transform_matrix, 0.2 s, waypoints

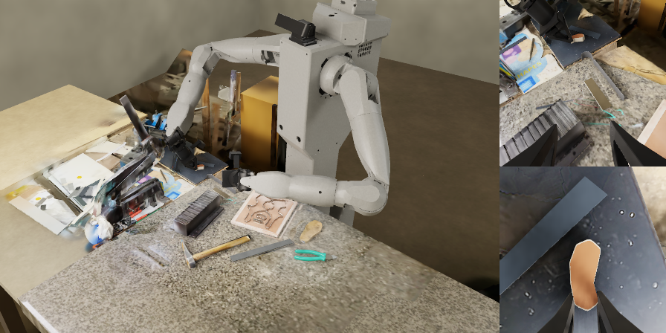R 418 -354 28, -43 5 -90, 10 99 1, 18. L 442 0 190, -16 -85 -50, -95 27 -17, 44. Camera 1234 1320 1295, -46 -68 -56, -83 56 0
right matrix: -0.895 0.103 -0.433 0.418 0.090 0.995 0.051 -0.354 0.436 0.007 -0.900 0.028; gripper: 0.018
left matrix: -0.280 -0.947 -0.155 0.442 -0.449 0.272 -0.851 0.000 0.848 -0.169 -0.502 0.190; gripper: 0.044

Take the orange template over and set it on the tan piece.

right matrix: -0.891 0.104 -0.441 0.413 0.093 0.995 0.045 -0.356 0.443 -0.001 -0.896 0.025; gripper: 0.000
left matrix: -0.280 -0.947 -0.156 0.442 -0.449 0.273 -0.851 0.000 0.848 -0.169 -0.502 0.190; gripper: 0.045
